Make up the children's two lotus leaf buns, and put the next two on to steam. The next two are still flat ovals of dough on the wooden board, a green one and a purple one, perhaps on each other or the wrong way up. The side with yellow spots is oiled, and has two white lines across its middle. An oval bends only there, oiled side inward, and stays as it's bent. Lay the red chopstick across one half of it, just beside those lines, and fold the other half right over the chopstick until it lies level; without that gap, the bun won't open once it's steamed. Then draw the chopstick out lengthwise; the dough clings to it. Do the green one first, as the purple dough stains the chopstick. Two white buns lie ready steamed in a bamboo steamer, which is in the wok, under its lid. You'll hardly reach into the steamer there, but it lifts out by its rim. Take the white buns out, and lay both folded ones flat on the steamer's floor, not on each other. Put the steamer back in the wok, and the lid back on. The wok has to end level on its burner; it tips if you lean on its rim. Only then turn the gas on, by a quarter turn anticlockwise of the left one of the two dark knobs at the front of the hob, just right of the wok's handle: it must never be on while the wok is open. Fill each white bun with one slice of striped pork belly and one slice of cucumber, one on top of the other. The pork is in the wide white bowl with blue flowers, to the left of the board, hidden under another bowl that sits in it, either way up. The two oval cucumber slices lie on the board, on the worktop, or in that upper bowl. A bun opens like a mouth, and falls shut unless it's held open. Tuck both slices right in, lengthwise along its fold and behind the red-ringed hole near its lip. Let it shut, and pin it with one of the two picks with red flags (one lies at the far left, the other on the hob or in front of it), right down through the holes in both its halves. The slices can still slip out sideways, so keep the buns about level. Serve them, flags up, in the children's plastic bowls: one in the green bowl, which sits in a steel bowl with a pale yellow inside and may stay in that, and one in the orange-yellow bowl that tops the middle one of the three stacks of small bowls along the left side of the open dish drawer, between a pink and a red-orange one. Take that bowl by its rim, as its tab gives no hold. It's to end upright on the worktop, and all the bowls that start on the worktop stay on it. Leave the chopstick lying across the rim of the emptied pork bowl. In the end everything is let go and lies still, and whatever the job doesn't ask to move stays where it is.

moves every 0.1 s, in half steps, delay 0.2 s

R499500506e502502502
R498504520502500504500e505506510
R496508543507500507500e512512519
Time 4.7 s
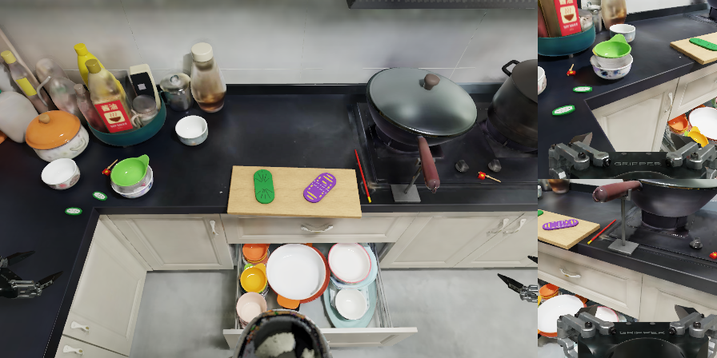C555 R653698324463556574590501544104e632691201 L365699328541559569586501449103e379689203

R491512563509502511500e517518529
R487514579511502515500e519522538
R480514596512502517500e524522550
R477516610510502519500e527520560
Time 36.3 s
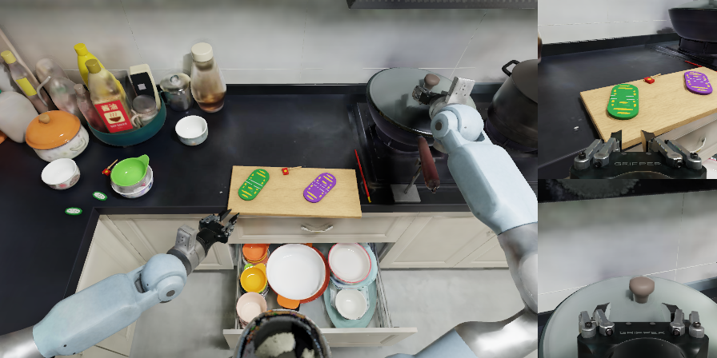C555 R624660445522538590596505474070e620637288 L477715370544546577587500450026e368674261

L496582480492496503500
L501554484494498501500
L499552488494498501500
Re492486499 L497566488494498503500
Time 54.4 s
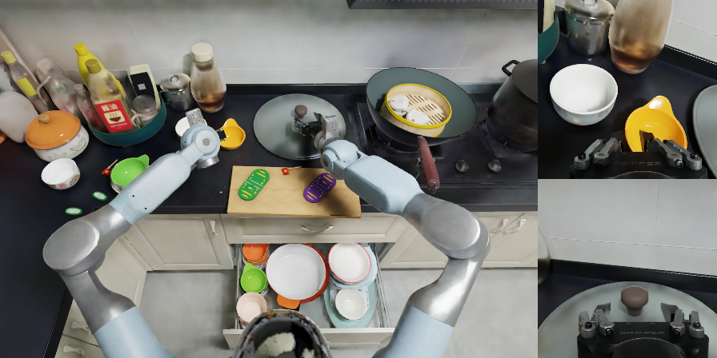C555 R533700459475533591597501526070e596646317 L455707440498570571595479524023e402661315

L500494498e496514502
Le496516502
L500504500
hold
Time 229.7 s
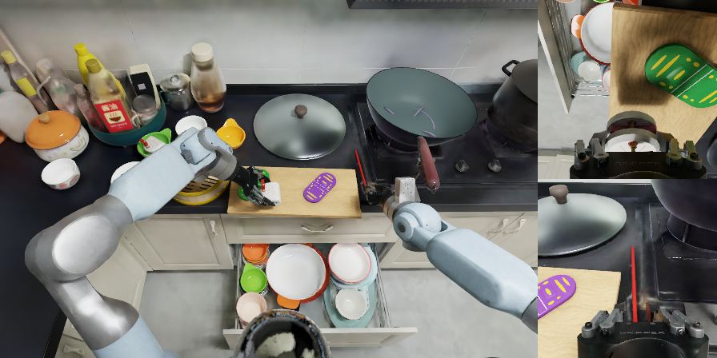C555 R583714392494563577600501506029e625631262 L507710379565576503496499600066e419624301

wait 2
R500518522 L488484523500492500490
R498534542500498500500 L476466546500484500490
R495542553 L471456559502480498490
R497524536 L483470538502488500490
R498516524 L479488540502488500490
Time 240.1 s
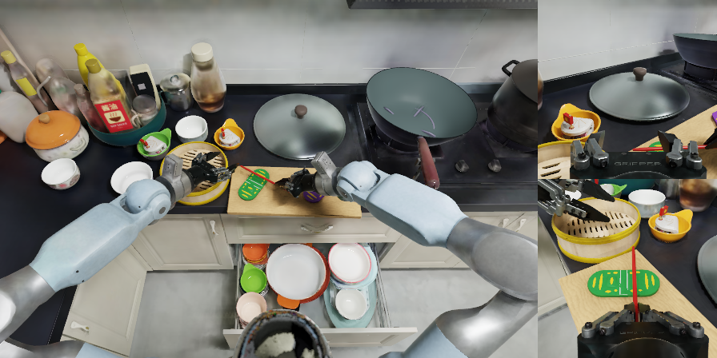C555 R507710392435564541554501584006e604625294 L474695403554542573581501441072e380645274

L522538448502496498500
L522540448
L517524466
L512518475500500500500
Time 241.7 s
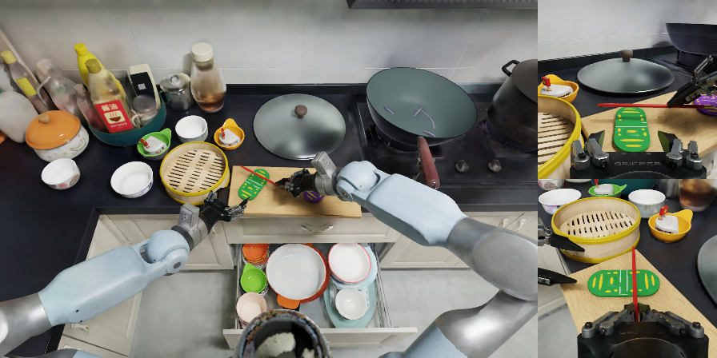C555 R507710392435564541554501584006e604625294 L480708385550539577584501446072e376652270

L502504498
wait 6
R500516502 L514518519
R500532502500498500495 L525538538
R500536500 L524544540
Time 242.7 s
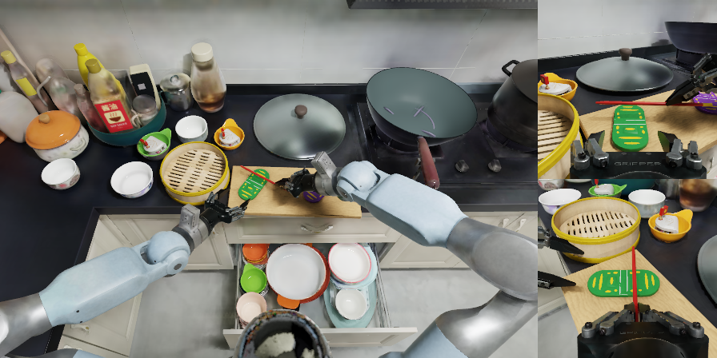C555 R507711393435563541554501584006e604626294 L482710386550539577584501445072e377651273

R502526500 L517538535
R502518500 L517532533
R502512500 L510518519500498500460
R502506500 L503506508500498500460
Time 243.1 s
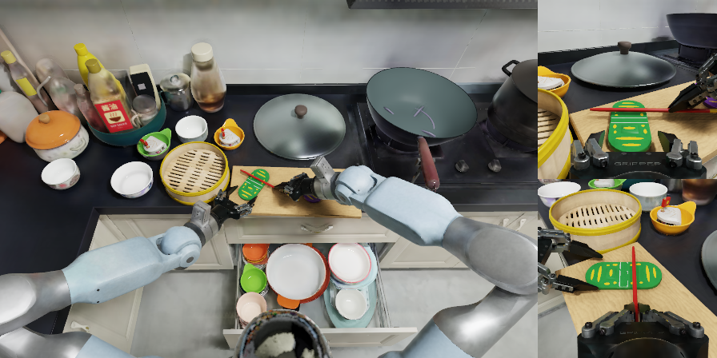C555 R507717392434564540553501585006e604627296 L486718393550539577584501445072e383648283

L500498502500500500460
L502498500500500500460
L500498500500500500460
L500498500500500500460
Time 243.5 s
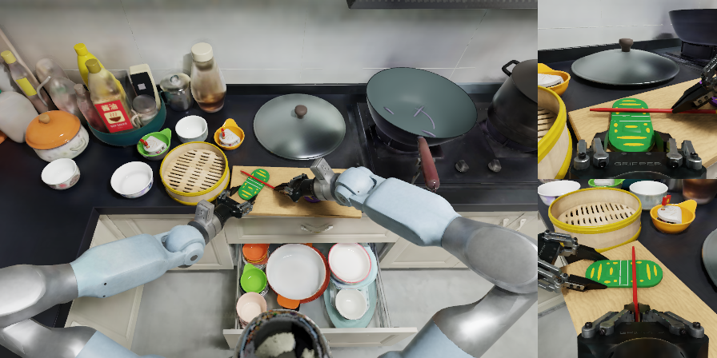C555 R507717392434563540553501585006e604628297 L487719394549539578584501446061e384647286

R502504502 L500494502487500507490
R502508500 L500490502471500517490
R502508500 L502486504468500521490
R502508500 L502486504468500521490
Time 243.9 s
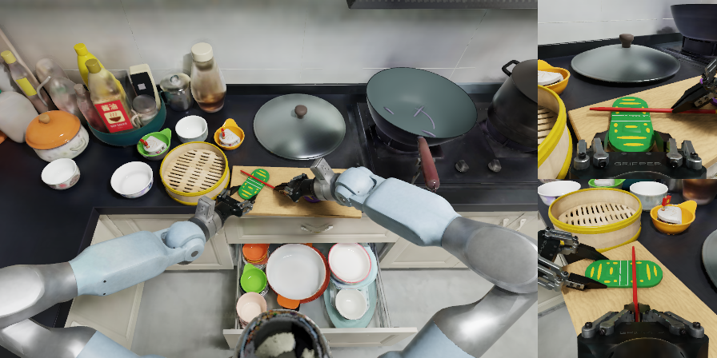C555 R506717393434563541553501585006e604628297 L487718394547550573584500446061e387643286

R502506500 L503484506468502521490
R502506500 L503484506468502521490
R502506498 L503482508470500519490
R502506498 L505482510470500519490
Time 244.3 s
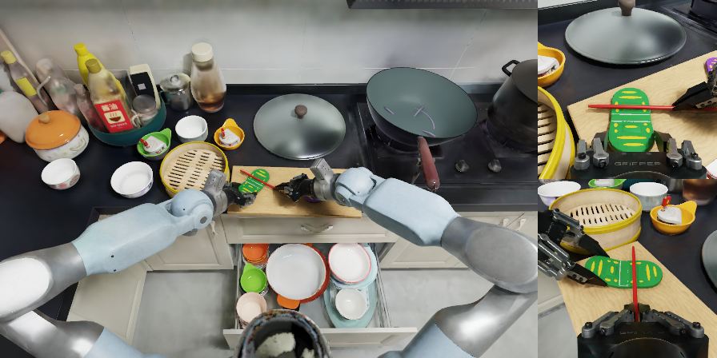C555 R506717393434563541553501585006e604628297 L486718394537573557584500446061e398632289

R502506500 L503486510483500510516e565454510
R504506500 L503488510496498502516e534472497
R502506498 L498492504500498500513
R502506498 L498496500500500500505
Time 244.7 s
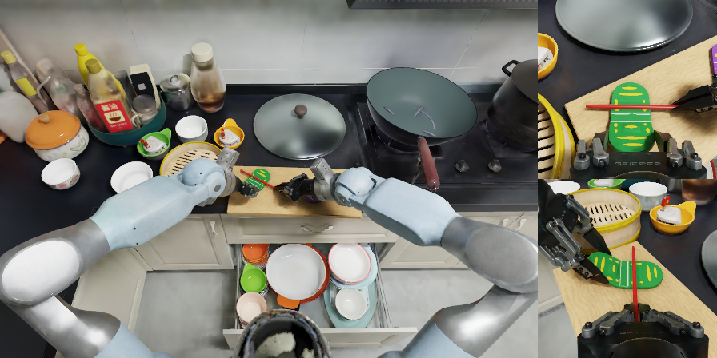C555 R506717393434563541553501585006e604628297 L487716395530583547584500446071e408624292

R502506498
R502506498
R502506498
R502506498 L492502481
R502506498 L481508466
R502506498 L474512460e494478458
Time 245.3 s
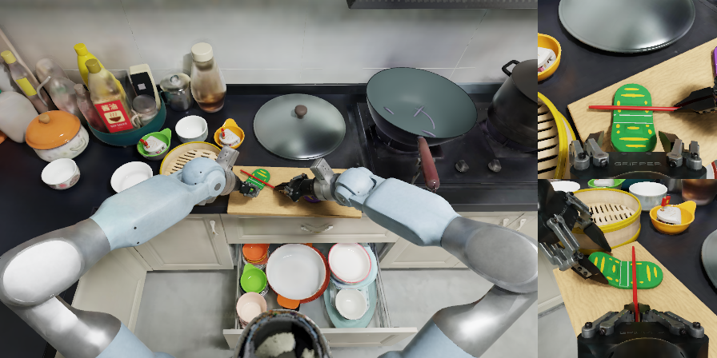C555 R506717393434563541553501585006e604628297 L486716394530583546584500446075e408623290

R502506498 L476514460e504470455
R502506498 L482508473
R502506498 L489506485
R502504498 L495502494500500500460e513486489
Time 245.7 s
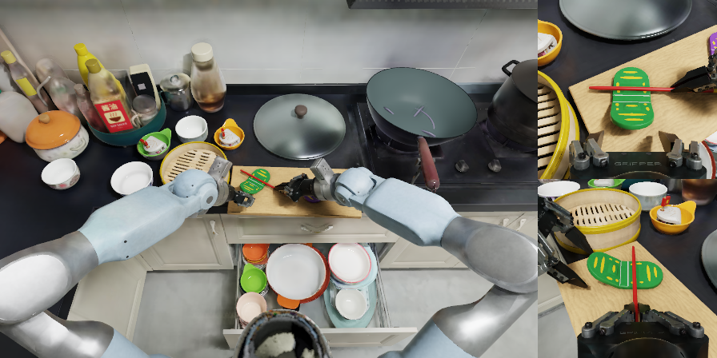C555 R506717393434563541553501585006e604628297 L482718387530583546584500446075e407620284

R502504498 L498500498500500500460e515484491
R502506498 L498500500500498500465
R502506498 L498500500500498498484
R502504498 L498500500500500500493
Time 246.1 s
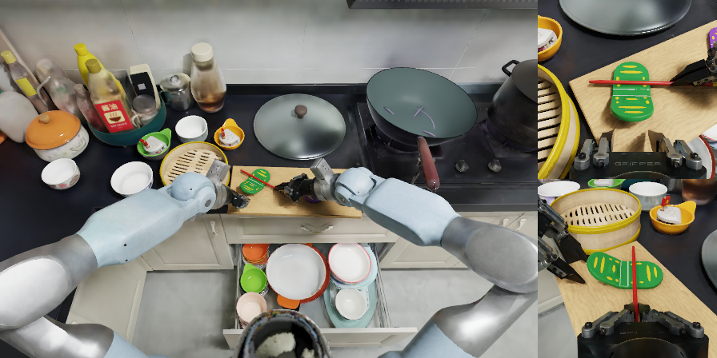C555 R506717393434563541553501585006e604628297 L482719386530583547584500446035e408619283

R502504498
R502506498
R502506498
R502504498
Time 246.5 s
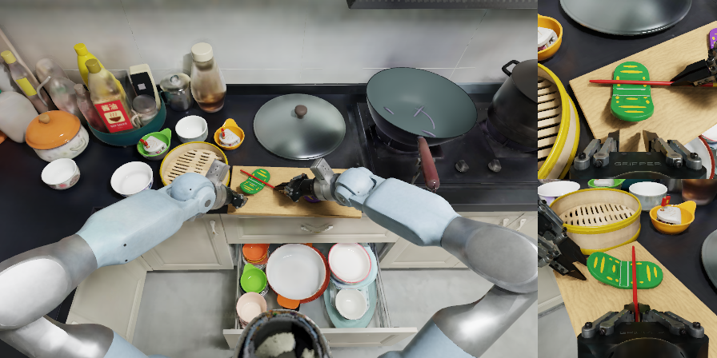C555 R506717393434563541553501585006e604628297 L482719386530583546584500446031e410618283

R502504498 L509492515
R502506498 L519484530
R502506498 L525480538e552478518
R502504498 L523478538e556476515
R502504498 L517472539
R502504498 L517470537
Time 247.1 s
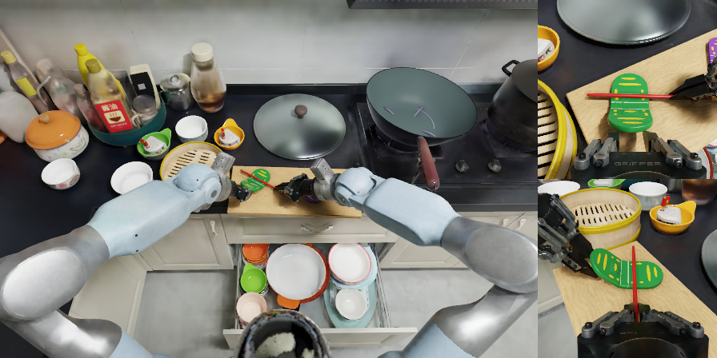C555 R506717393434563541553501585006e604628297 L486715392530583546584500445031e415616286

R502504498 L521476536
R502504498 L525480538e550488518
R502504498 L526488540e554490521
R502504498 L522496542
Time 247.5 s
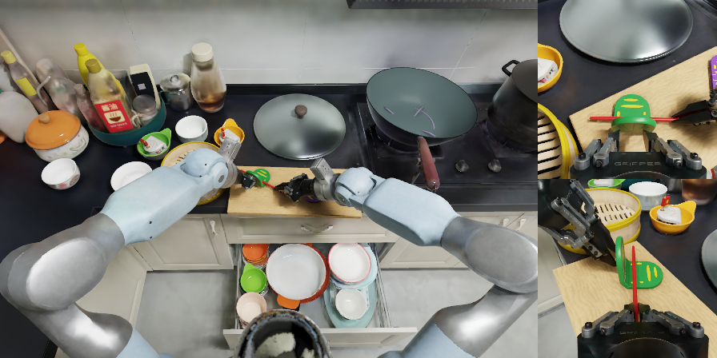C555 R506717393434563541553501585006e604628297 L490710399531583546584499446031e423615289

R502504498 L510500527
R502504498 L512510519
R502504498 L516516519
R502504498 L516520517
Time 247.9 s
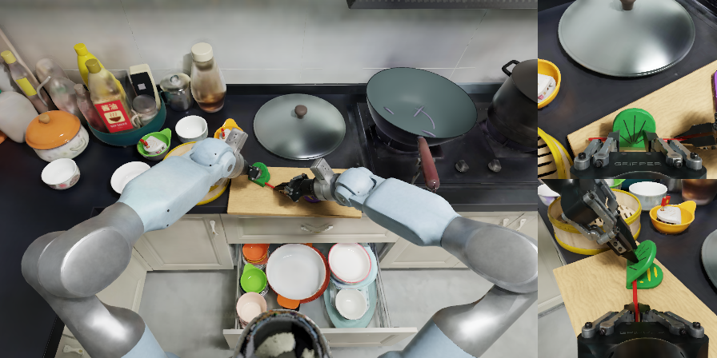C555 R506717393434563541553501585006e604628297 L492710405530583547584500446031e429614293

R502504498 L511512509
R502504498 L506510505
R502504498 L506512503
R502504498 L504516502
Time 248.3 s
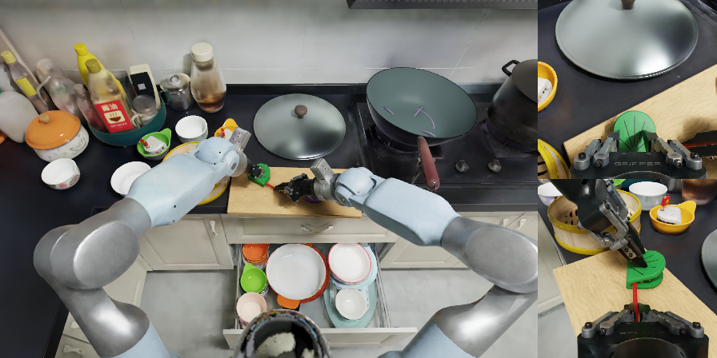C555 R506717393434563541553501585006e604628297 L494712407530583547584500446031e431616296

R502504498 L504514500
R502504498 L502510500
R502504498 L502506498
R502504498 L502500498
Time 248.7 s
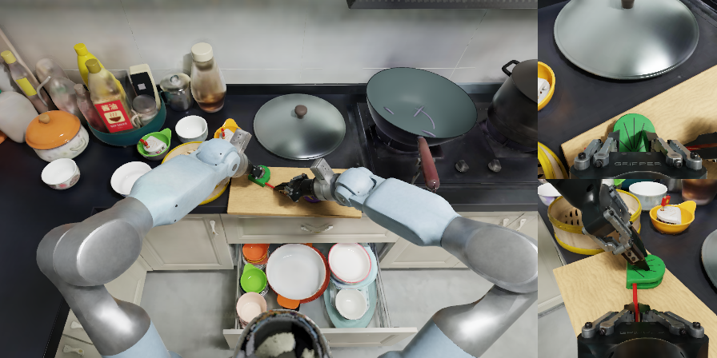C555 R506717393434563541553501585006e604628297 L495714408530583547584500446031e431616297

R502504498 L502496498
R502504498 L502492500
R502504498 L504490500
R502504498 L504492500500500500540
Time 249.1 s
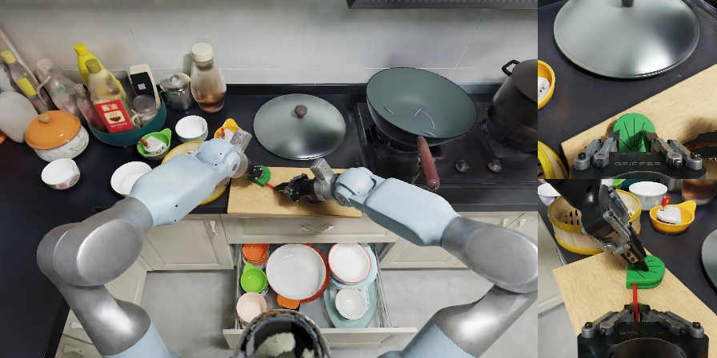C555 R506717393434563541553501585006e604628297 L494714408530583546584500446031e431616297

R502504498 L504496500500500500540
R502504498 L504498500500500498535
R502504498 L504498500500500498517
R502504498 L504498500500500498507
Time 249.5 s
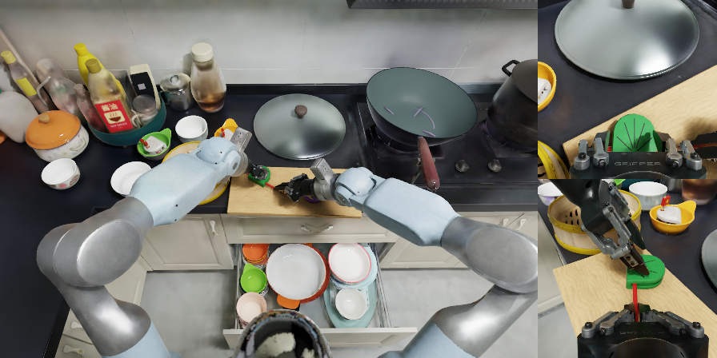C555 R506717393434563541553501585006e604628297 L494713408530583546584500446069e431616297

R502504498 L504498500
R502504498
R502504498
R502504498
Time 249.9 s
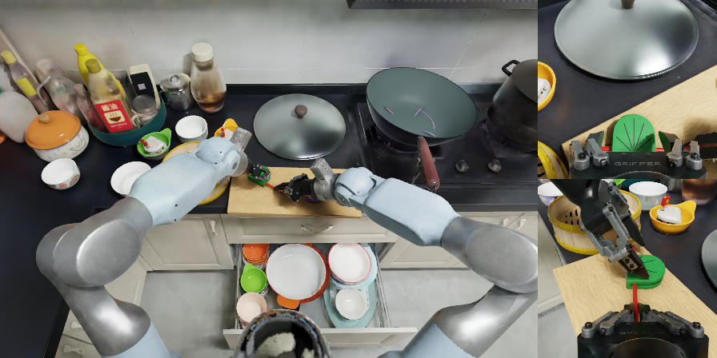C555 R507717393434563541553501585006e604628297 L495713408530583546584499446075e431616297

R502504498
R502504498
R502504498
R502504498
R502504498
R502504498
R502504498
R502504498
R502502498 L500514500
R502498498 L502526500
L500538496
L499540494
L498526496500500502460
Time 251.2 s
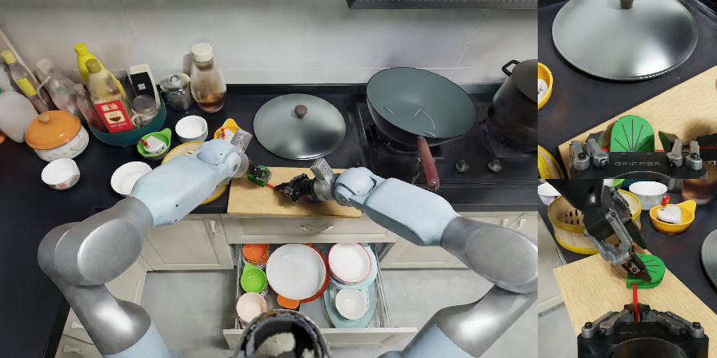C555 R507717393434563541553501585006e604628297 L496716408531583547584499446075e431617298

L496514496500500502460
L496506498500500502460
L496504498500500502460
L496504498500500502460
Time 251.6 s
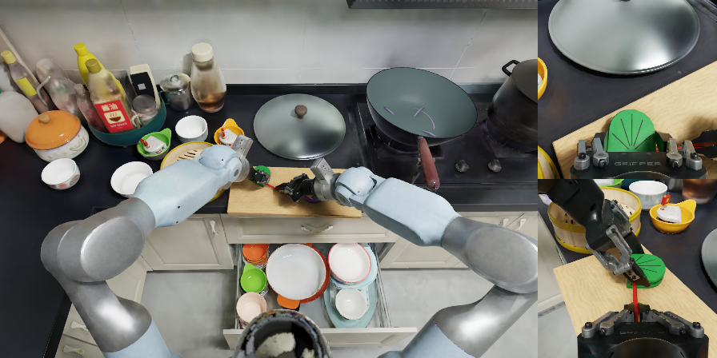C555 R507717393434563541553501585006e604628297 L496719408531583547584499446062e431617299

L496506498500500502460
R521500486 L496506498
R544500474 L496504498
R553500467 L496504498e488508505
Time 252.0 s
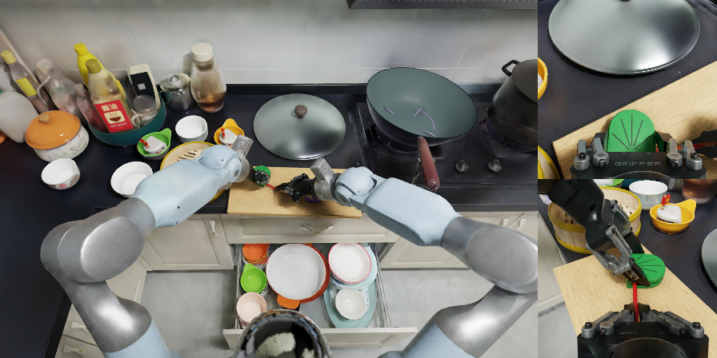C555 R508717392434564540553501585006e606628295 L496719408531582547584499446062e431618299

R553498467 L496506498e488508505
R553496467 L496506500
R553496467 L494504501
R550494470 L494506501
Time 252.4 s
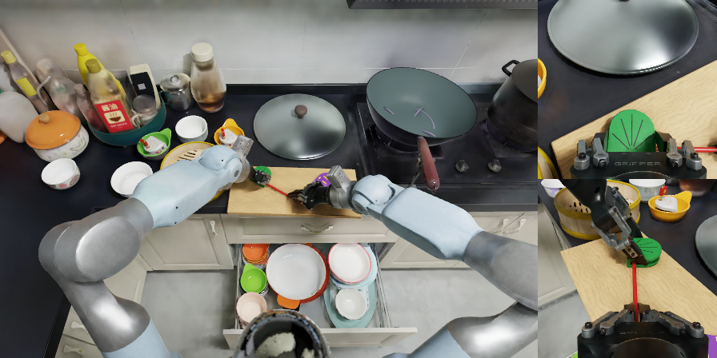C555 R520718385435564540553502585006e613629287 L496719407531582547584499446062e429618299

R544492474 L494506501
R529492483 L494506501
R523458486 L494470501
R527426486 L494436501
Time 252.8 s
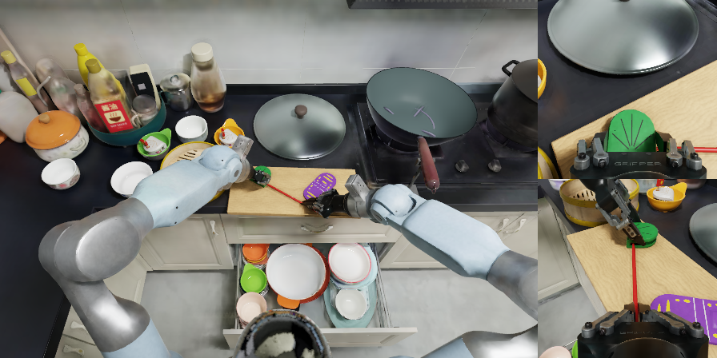C555 R529719379435564540554502584006e620630278 L496719407531582547584499446062e429618298

R516438499506500501495 L501440506
R505472508 L503470506
R498492504
R498492504
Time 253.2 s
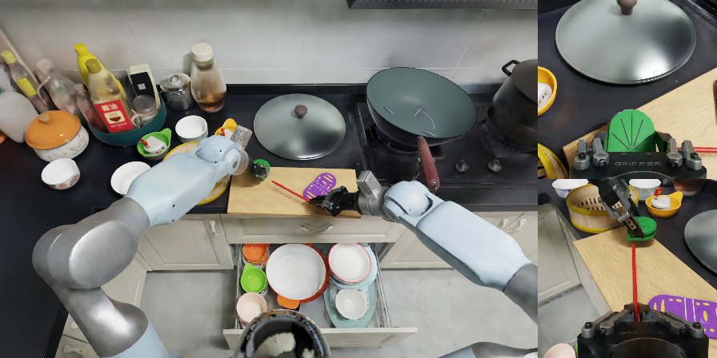C555 R532710376435564540553502585006e622630271 L495710408530583547584500446062e429616296

R499492506
R499490506
R499490506
R499490506
R499490506
R499490506
R499492506
R498494504
R498496502
R498496502
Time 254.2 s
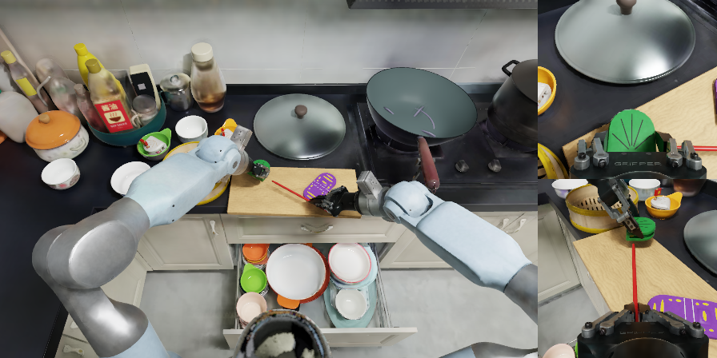C555 R532710377435564540553501585006e622630271 L495710408530583547584500446062e429616296

R498496502
R498496502
R498496502
R498496500
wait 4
R523500510500504500495 L475490508
R550500518500510500495 L447480515500502500490
R562504523498512500495 L432470524
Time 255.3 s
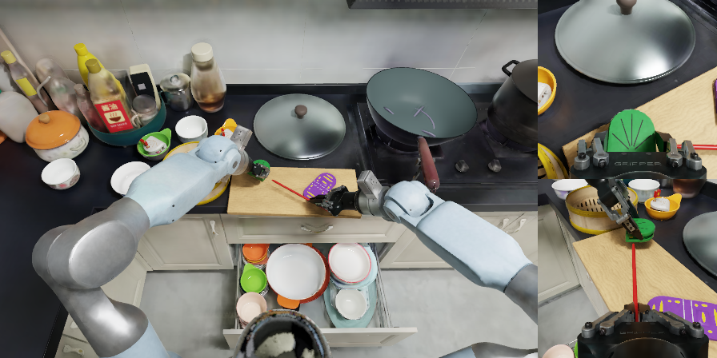C555 R533709377435563541554501584006e623630271 L494710407531583546584500445062e428616296

R562504521498512500496 L432476524500500500490e493494487
R564504523500514500496 L432482524500502500490e505490488
R560504521500512500495 L428484526
R562504521498512500495 L428488524502500500490
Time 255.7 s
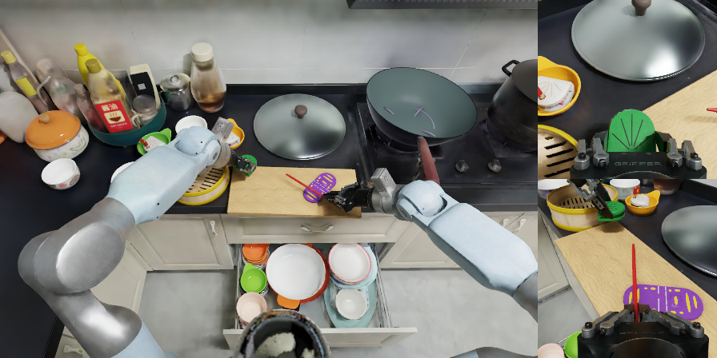C555 R546710382438563547561501579006e626632268 L481706411532583545582499443062e424617294

R564502523498514500496 L428494522
R562504523500514500495 L428502522500502500490e510496501
R537504513500508500495 L430502522e524492504
R514504505 L422500525
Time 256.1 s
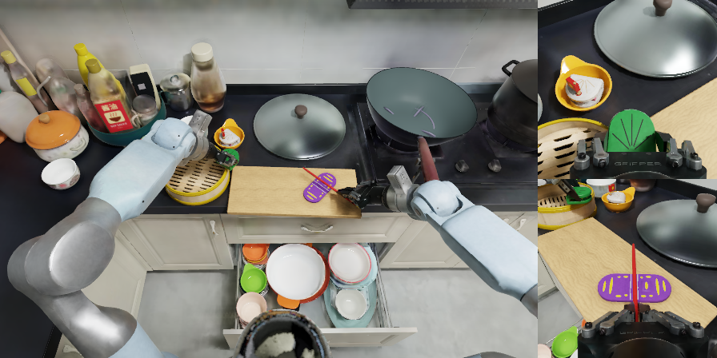C555 R557710386442563552567501574006e628634265 L468705415534583545582498442062e422618294

L424496525502500502490
L434514522
L438526521e506510520
L461540511e520504518
